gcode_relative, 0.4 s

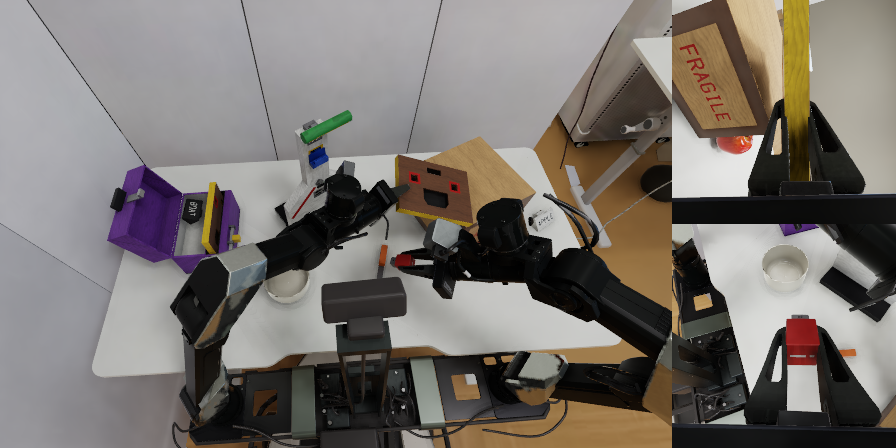R 170 -77 264, 31 79 -54, 94 -33 5, 22. L 339 -98 243, 55 -81 -20, -12 -31 94, 16. Camera -85 49 829, 52 -1 -86, -5 -100 -2

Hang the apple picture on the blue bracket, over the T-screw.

T1 G91 G1 X73.0 Y-20.4 Z-28.3 A-4.4 B-5.0 C7.2 S0.0
T2 G91 G1 X-9.2 Y77.7 Z-33.8 A21.4 B-13.1 C9.0 S0.0
